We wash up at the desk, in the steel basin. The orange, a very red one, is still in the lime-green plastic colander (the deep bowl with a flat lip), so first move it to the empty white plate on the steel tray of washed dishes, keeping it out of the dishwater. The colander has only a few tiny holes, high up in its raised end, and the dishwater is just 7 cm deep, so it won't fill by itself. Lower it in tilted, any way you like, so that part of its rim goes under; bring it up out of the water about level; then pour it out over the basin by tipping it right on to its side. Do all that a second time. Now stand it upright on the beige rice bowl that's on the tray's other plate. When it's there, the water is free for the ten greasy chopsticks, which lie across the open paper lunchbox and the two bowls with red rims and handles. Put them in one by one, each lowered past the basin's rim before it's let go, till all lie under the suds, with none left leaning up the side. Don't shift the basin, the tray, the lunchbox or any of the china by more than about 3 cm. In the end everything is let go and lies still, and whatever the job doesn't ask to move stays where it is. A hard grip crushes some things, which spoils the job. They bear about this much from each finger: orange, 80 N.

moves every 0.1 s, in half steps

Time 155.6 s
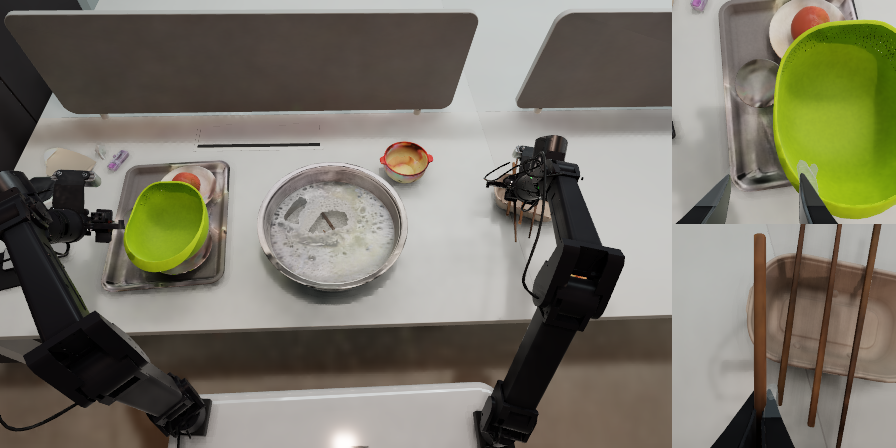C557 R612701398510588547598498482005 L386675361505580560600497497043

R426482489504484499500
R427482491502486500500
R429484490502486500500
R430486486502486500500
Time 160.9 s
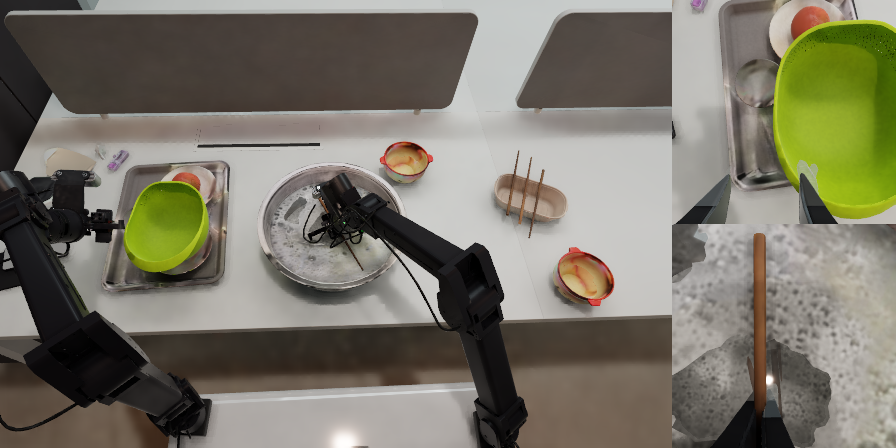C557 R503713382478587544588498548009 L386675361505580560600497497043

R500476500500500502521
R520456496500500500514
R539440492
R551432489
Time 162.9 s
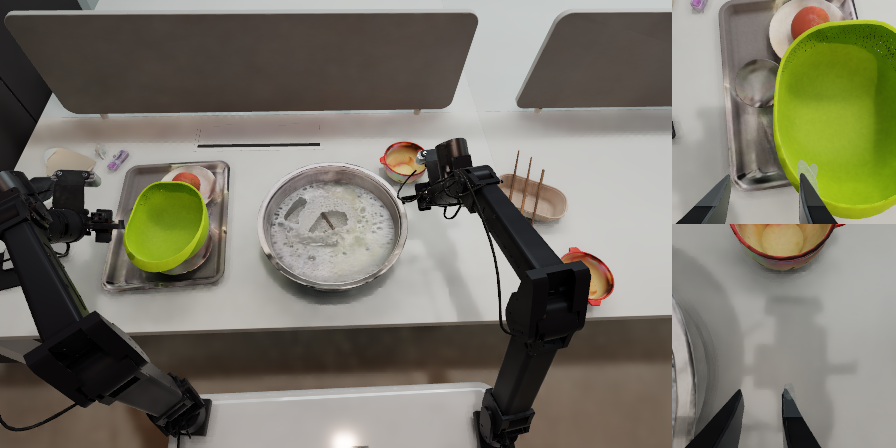C557 R560694389492587549598498519026 L386675361505580560600497497043

R572502513500514502500
R572504513500514500500
R570508514500512500500
R570510514500512500500
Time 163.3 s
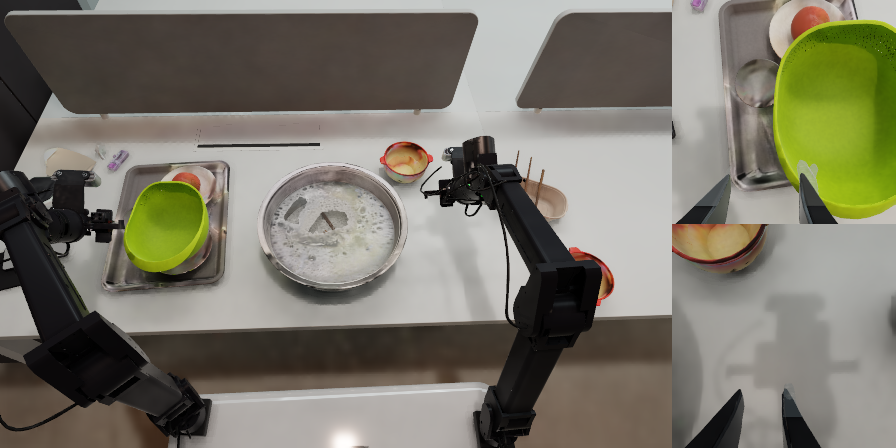C557 R574695392498587549600498508026 L386675361505580560600497497043

R571508516500512502500
R571506518500512502500
R571506518500512502500
R571508516500512500500
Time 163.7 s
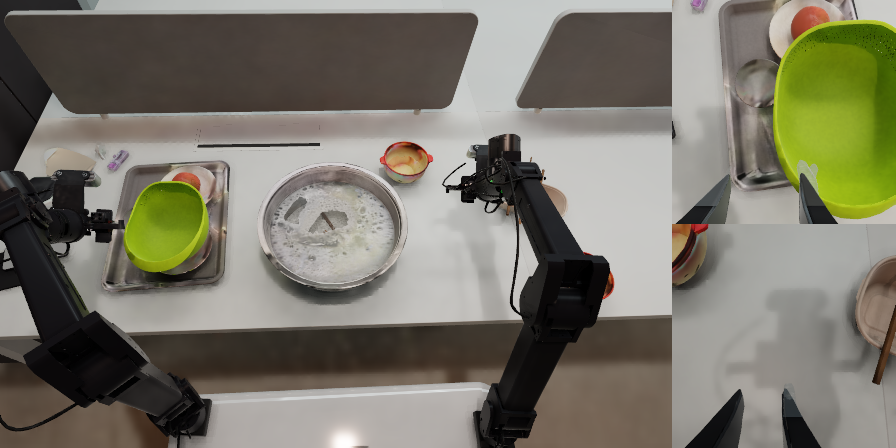C557 R589697395502587549600498498026 L386675361505580560600497497043

R570508514500512500500
R570508514500514500500
R573506515500514502500
R573508515500514502500
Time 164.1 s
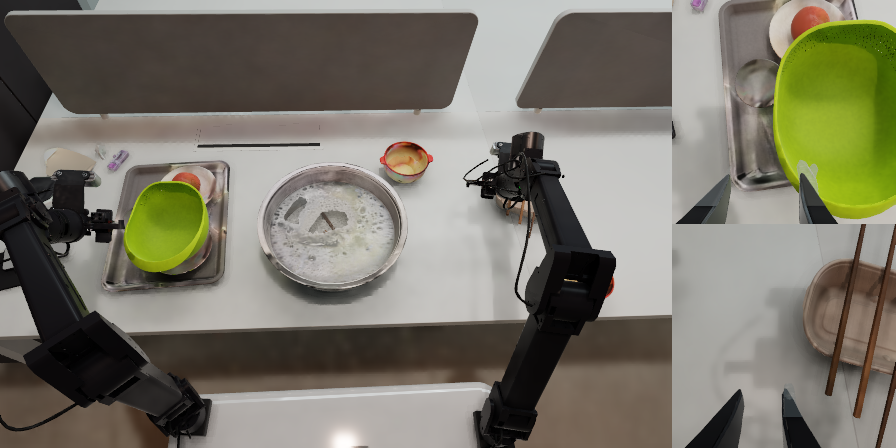C557 R601698398507587549599498489026 L386675361505580560600497497043

R572508511500514502500
R570510512498512500500
R570508512498512500500
R572510511498514502500
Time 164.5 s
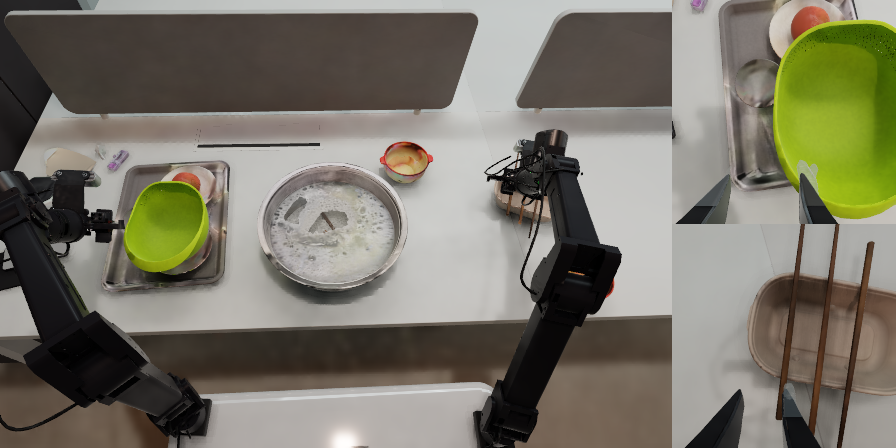C557 R617700402513587548598498478026 L386675361505580560600497497043

R571510510498514502500
R571510510498514502500
R570510510498514502500
R542508504498508502500
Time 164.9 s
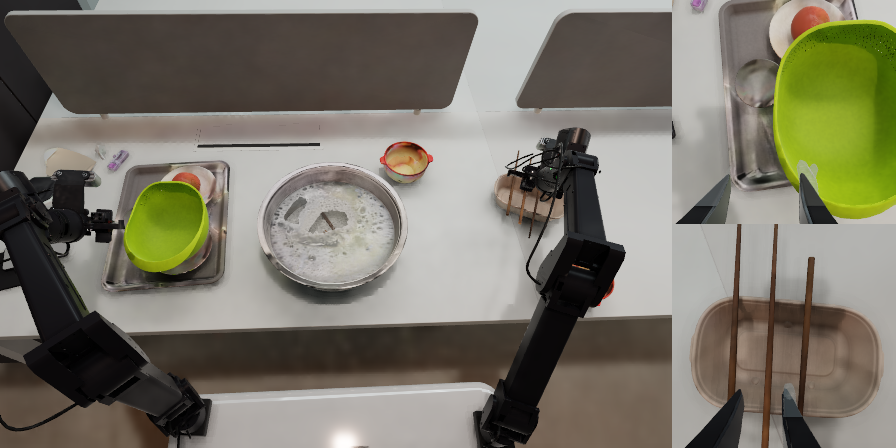C557 R631702405517587547595498469026 L386675361505580560600497497043

R535508503498508502500
R536508505500508500500
R527508504
R525514503498506500500
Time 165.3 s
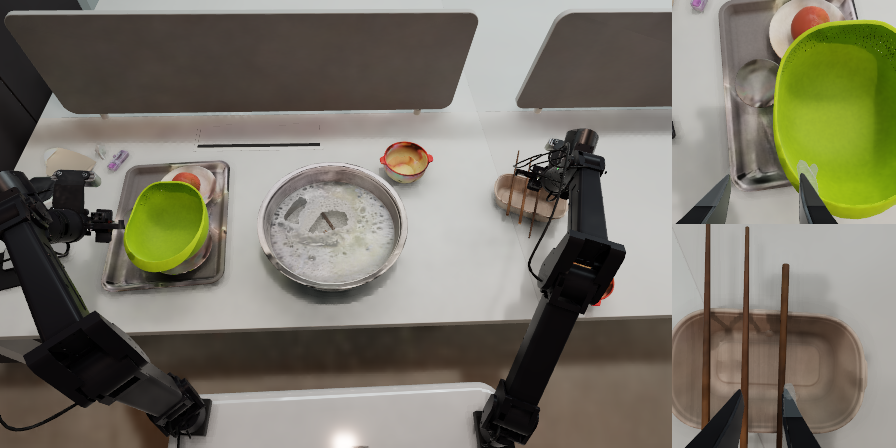C557 R636703406519587546594498466026 L386675361505580560600497497043

R524516505
R517518503
R510518500
R506514501
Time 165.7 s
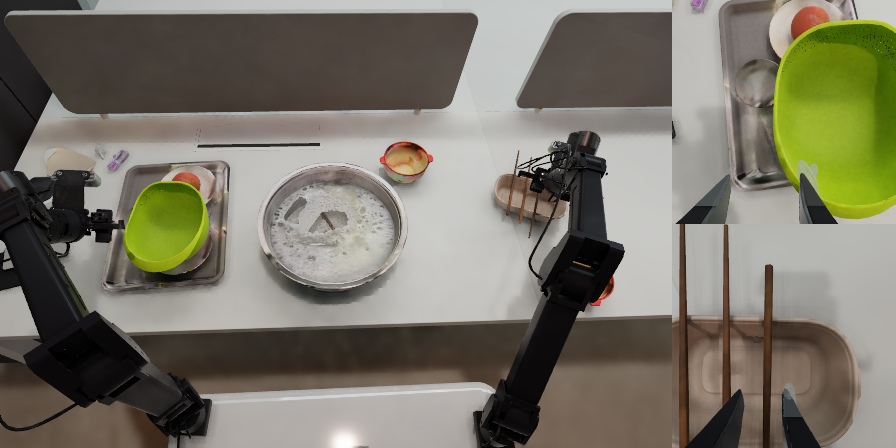C557 R639707407520587545593498464026 L386675361505580560600497497043

R505514503500500502500
R503514504
R502514502
R503510504
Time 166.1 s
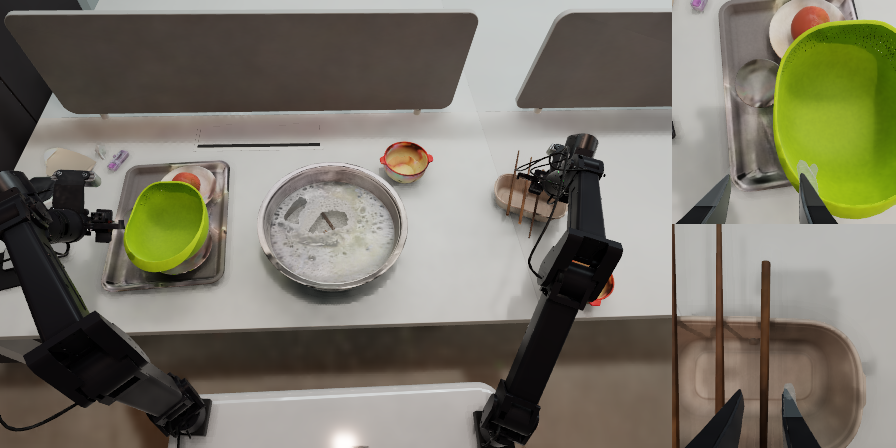C557 R640709407519587545593498464026 L386675361505580560600497497043

R501510504
R500510500
R500506498
hold
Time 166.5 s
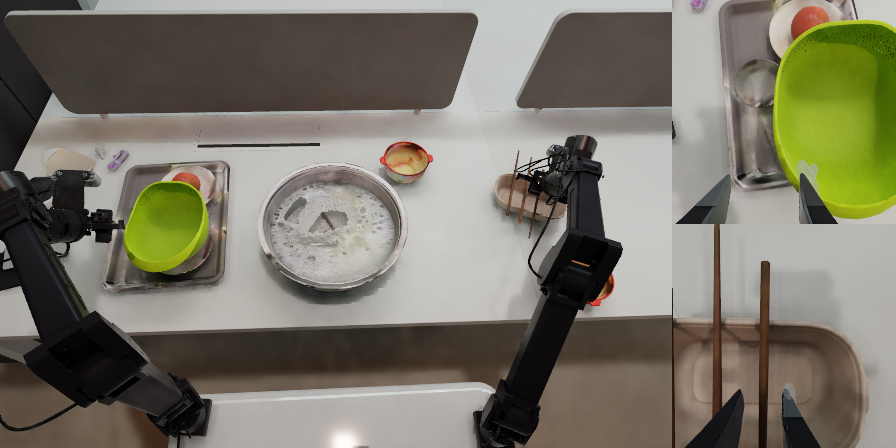C557 R640710408520587545593498464026 L386675361505580560600497497043

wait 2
R498526500500502502495
R498550502500504500495
R498542502500502500492
R501520504502502500492
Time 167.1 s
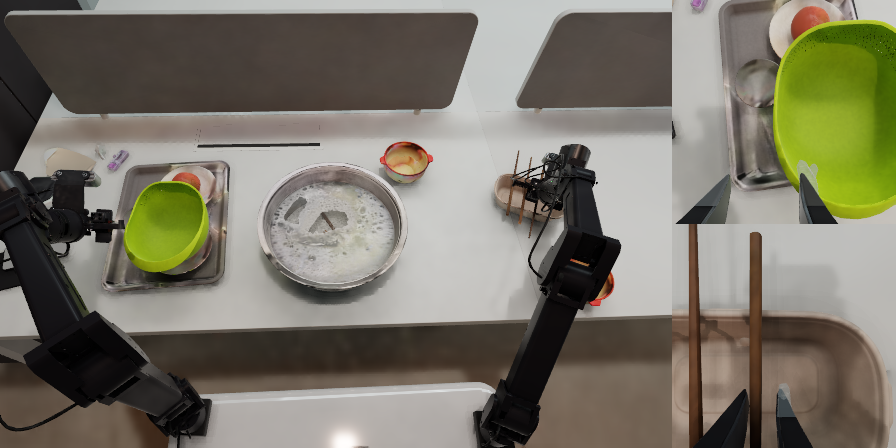C557 R640717407519588544593499462020 L386675361505580560600497497043

R500504502502502500492
R500500502502500498493
R500498500502500498494
R500496500500500498495
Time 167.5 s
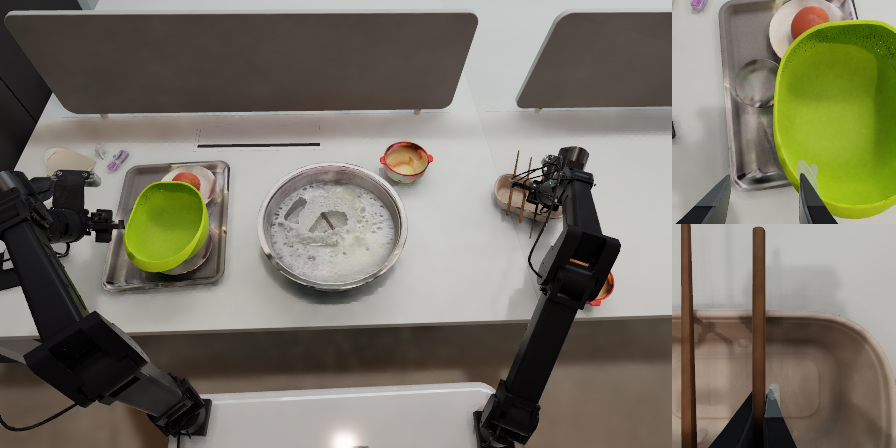C557 R640719407520587545592499462006 L386675361505580560600497497043

R500490500500500500495
R500488500502500500496
R489452498500498500500
R483410495500496498500
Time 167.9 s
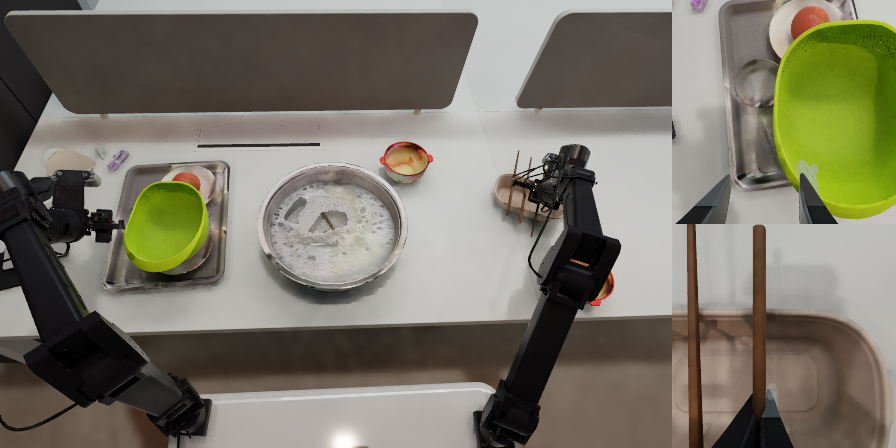C557 R639715407520588544592499462004 L386675361505580560600497497043

R460410492502492498506
R442440486502488500500
R428480480496484501500
R427492483496484501500
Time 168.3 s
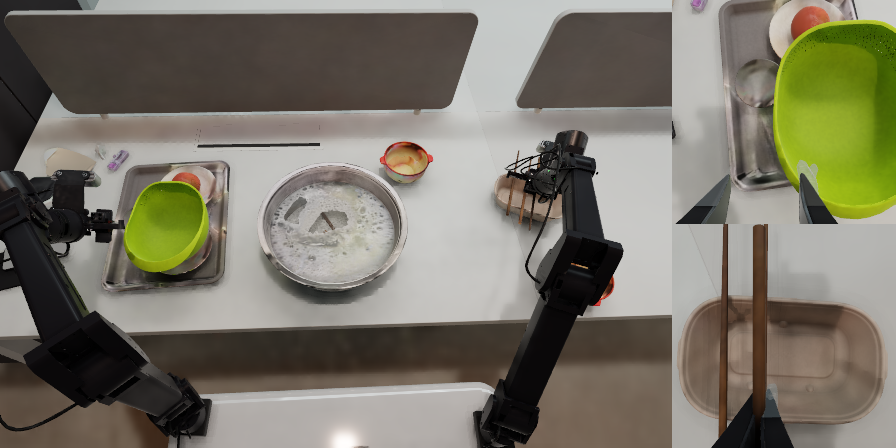C557 R629704404517587546595498468005 L386675361505580560600497497043

R428486487500484500500
R428482489504484499500
R428482489504484501500
R428482489502484502500
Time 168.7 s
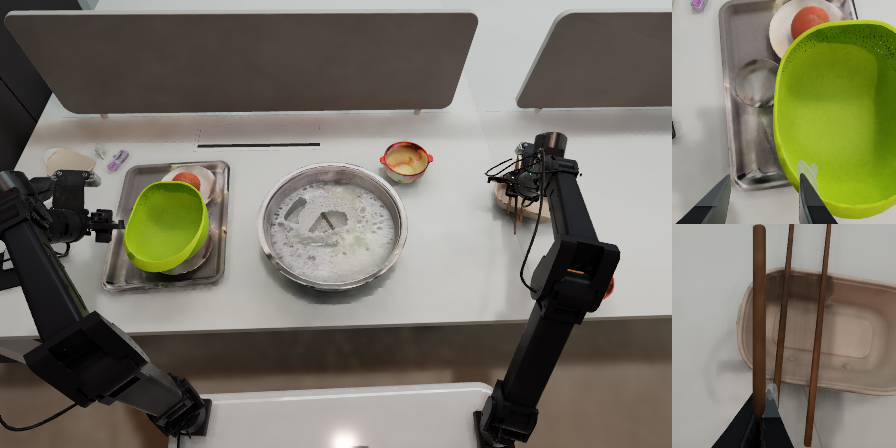C557 R615702401513587547597498477005 L386675361505580560600497497043

R428482489502484502500
R426484487502482500500
R426486487502482500500
R426486487500484500500
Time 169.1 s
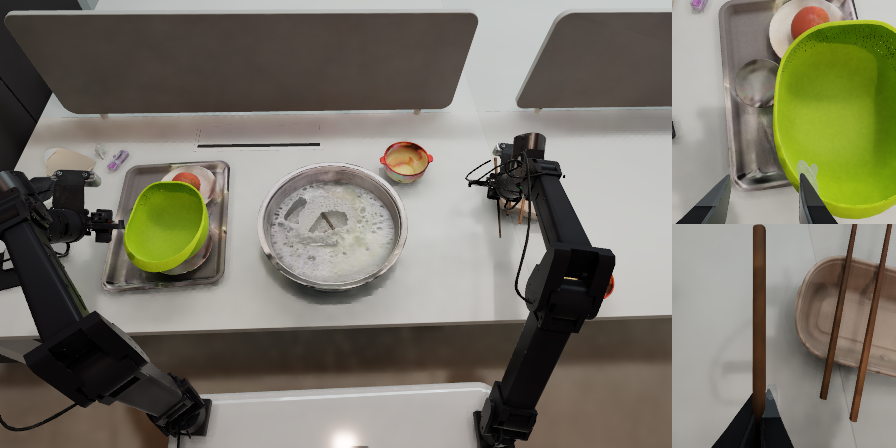C557 R601699399507587549599498488005 L386675361505580560600497497043

R428486487500484500500
R429486482500484500500
R431488482500486500500
R429488482500486500500
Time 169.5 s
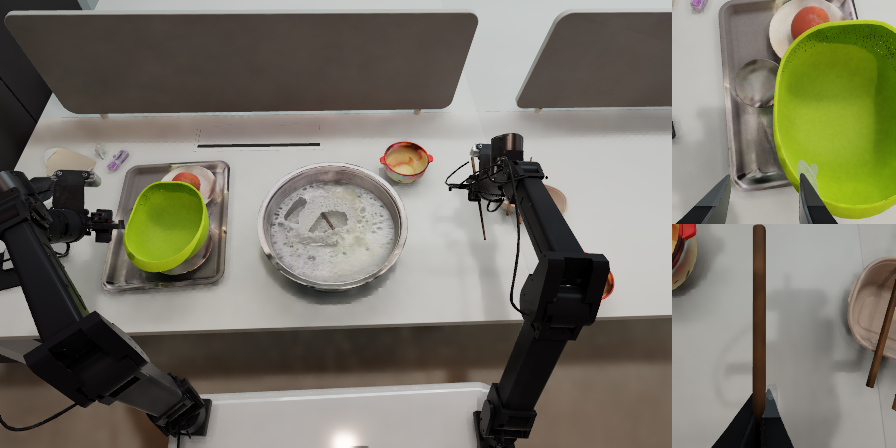C557 R587697396502587550600498498005 L386675361505580560600497497043

R429490482500486500500
R429490482500486500500
R429490484498486500500
R429490484498486500500
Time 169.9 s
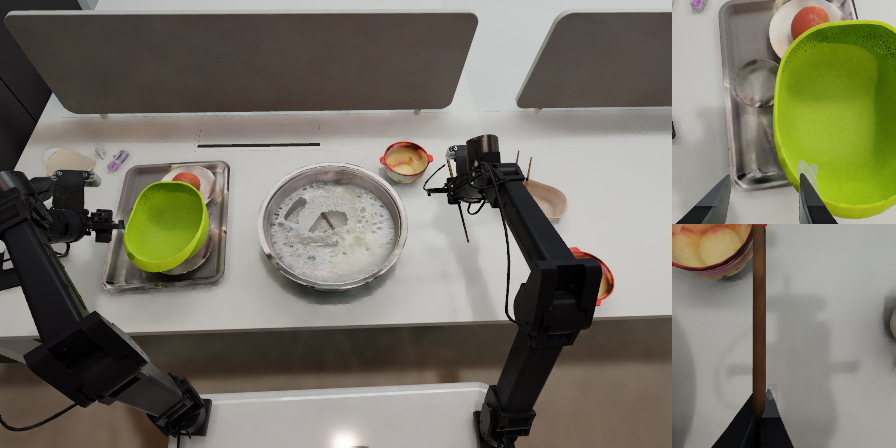C557 R573695393497587549600498509005 L386675361505580560600497497043

R430492486498486500500
R428490489500486500500
R429492490500486500500
R429492490500486502500
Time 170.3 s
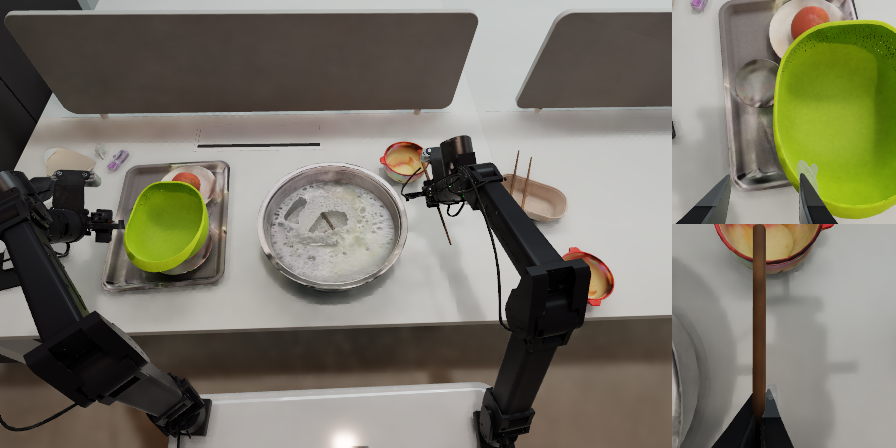C557 R559693390492587549598498519005 L386675361505580560600497497043

R429494492500488502500
R427498493500488500500
R425502495498486500500
R427506495498486498500
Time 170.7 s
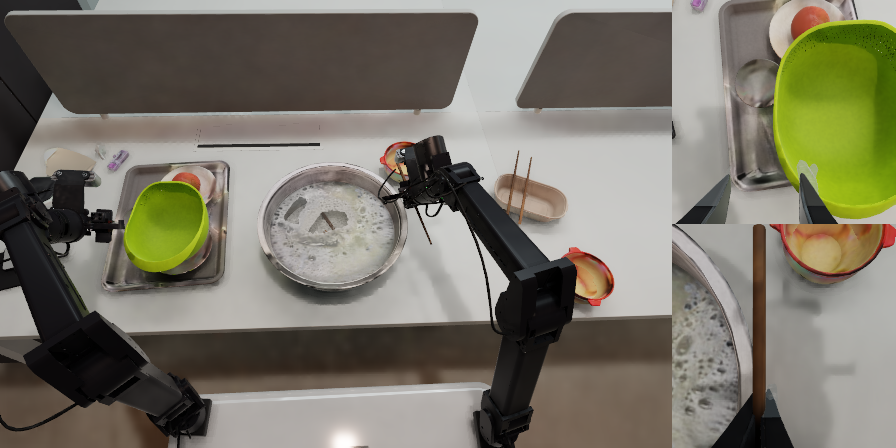C557 R545692389487586549596499528005 L386675361505580560600497497043

R429506494498488498500
R427506495498488500500
R427506495498486500500
R427506495498486500500
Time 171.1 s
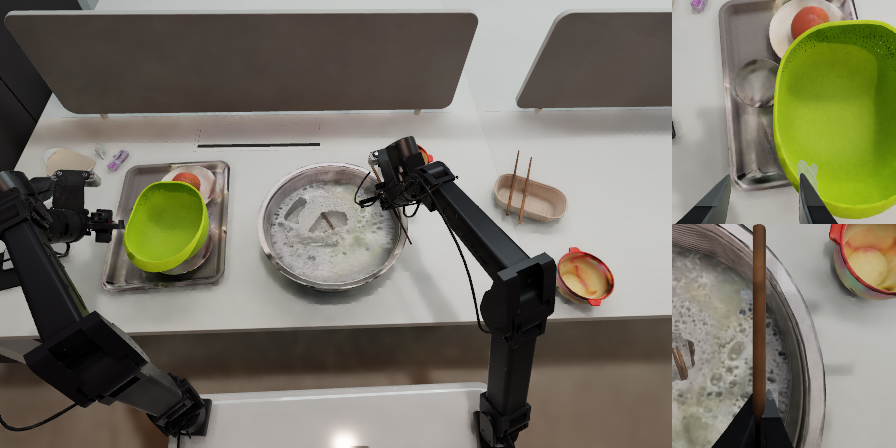C557 R531692388483586547593499537005 L386675361505580560600497497043

R427508495498486498500
R425510495498486498500
R431520492498488498500
R432530490498490498500
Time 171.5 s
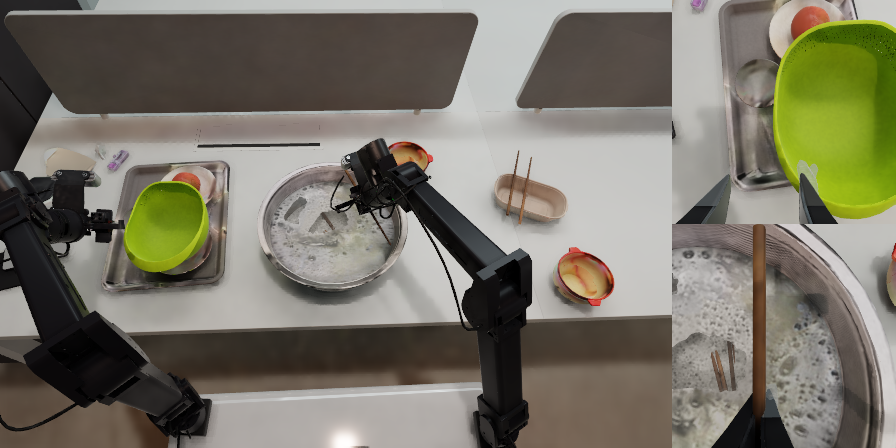C557 R517694387479587545589498545005 L386675361505580560600497497043

R441542490498494500500
R447548491500496500500
R471534496
R479536496
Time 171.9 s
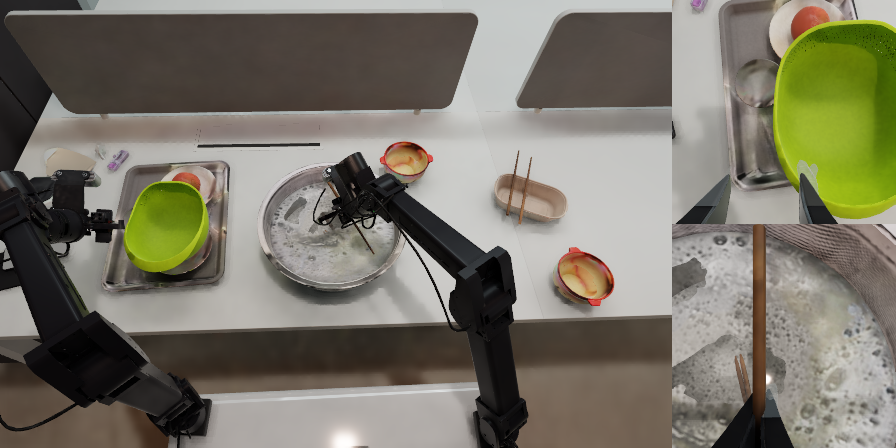C557 R508701384477587544588498548005 L386675361505580560600497497043

R481538496
R487534499
R485532495
R487528497
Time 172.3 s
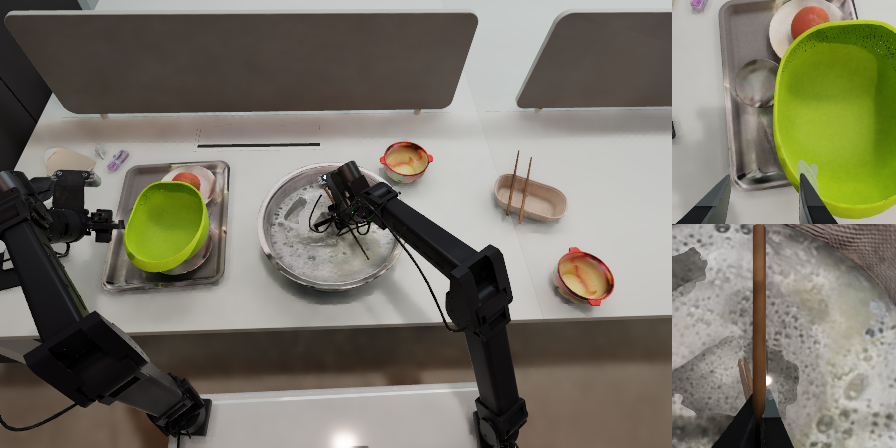C557 R506706384478587544588498548005 L386675361505580560600497497043

R487528497
R489526496
R492522500
R494522499
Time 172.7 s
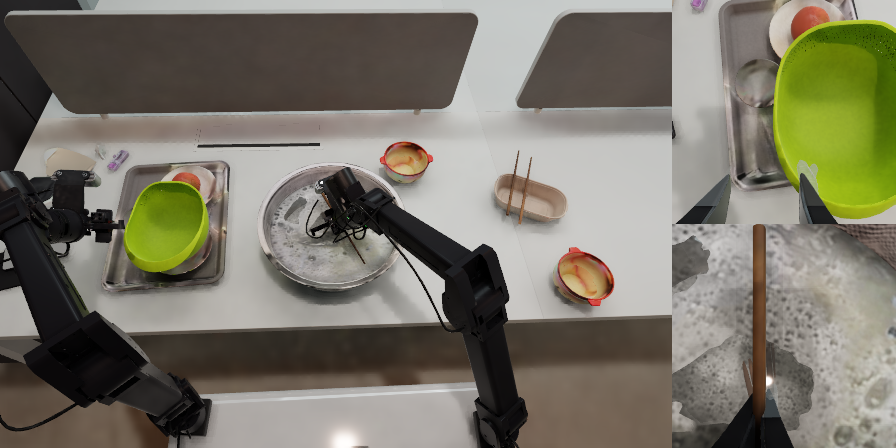C557 R504709383477587545588498548005 L386675361505580560600497497043

R496518499
R493518497
R493520497
R493520497
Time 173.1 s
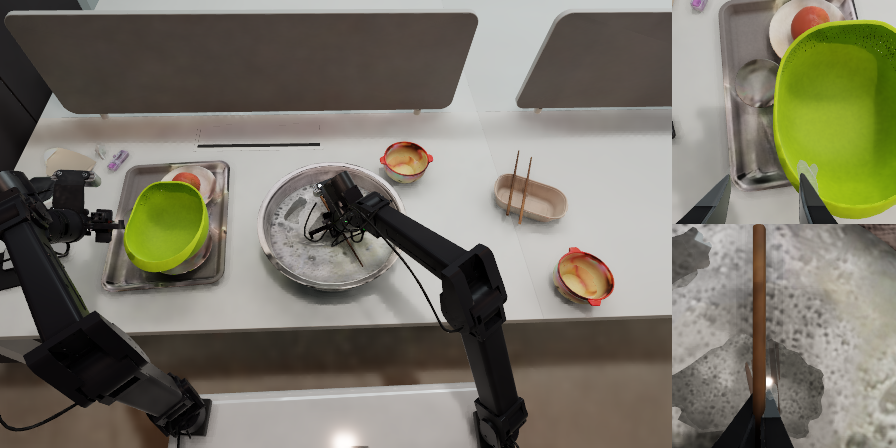C557 R503712382477587545588498548005 L386675361505580560600497497043

R496514499
R498508500
R500508502
R500508502
R500508500
R500508500
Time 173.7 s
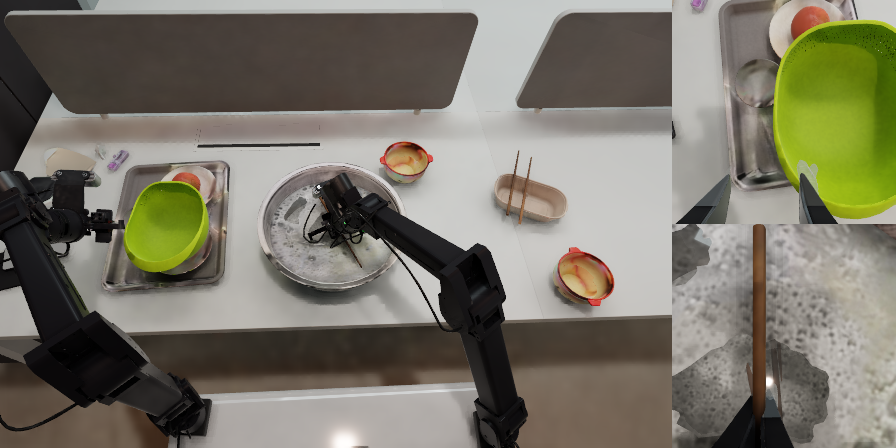C557 R503713382478587545588498548005 L386675361505580560600497497043

R500506500
hold
hold
hold
hold
